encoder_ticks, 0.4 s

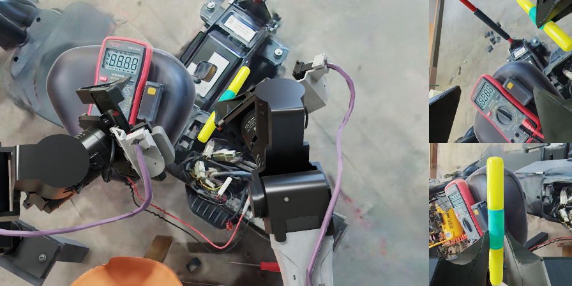R joints 35 99 105 -45 -7 55, 361 0 305, 57 54 -62, -5 -73 -68, 16. L joints -54 71 81 -34 -35 26, 286 99 361, 90 -27 -33, -42 -67 -61, 87. Camera 131 -101 993, 24 13 -96, 46 -89 0
2443,3176,3246,1541,1972,2671,16,1430,2854,2971,1658,1650,2338,87

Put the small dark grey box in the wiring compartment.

2444,3182,3158,1540,1912,2701,0,1543,2871,3029,1560,1869,2358,87
